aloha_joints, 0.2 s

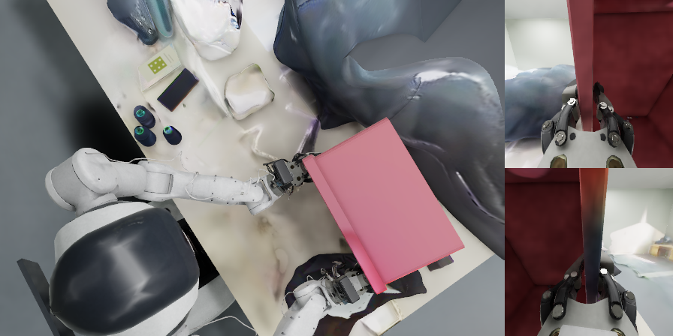R joints -71 -44 54 -88 -39 24 -45, 544 -331 345, 88 -3 47, -4 -100 0, 11. L joints 64 -94 -50 -68 77 36 36, 557 20 346, 88 -5 47, -5 -100 -1, 11. Camera 289 -59 1477, 7 14 -99, 86 -51 -1
[1.120, -1.644, -0.872, -1.188, 1.344, 0.627, 0.621, 0.09, -1.231, -0.770, 0.939, -1.539, -0.674, 0.423, -0.790, 0.09]

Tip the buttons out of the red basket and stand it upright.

[1.131, -1.649, -0.879, -1.184, 1.340, 0.630, 0.672, 0.00, -1.245, -0.775, 0.947, -1.536, -0.677, 0.419, -0.834, 0.00]
